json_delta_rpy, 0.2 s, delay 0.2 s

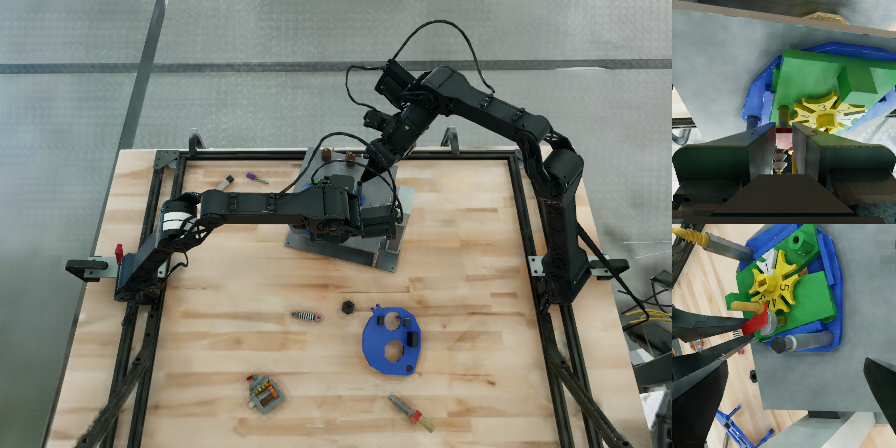R 208 -50 188, -40 56 -72, 66 -37 -65, 79. L 135 16 151, 59 -5 -81, 10 99 1, 12. Camera -310 19 1023, 43 1 -90, 0 -100 -1

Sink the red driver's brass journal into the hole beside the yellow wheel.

{"right": {"grip": 1.00}, "left": {"position": {"x": 0.1, "y": 0.0, "z": -3.5}, "grip": 0.00}}
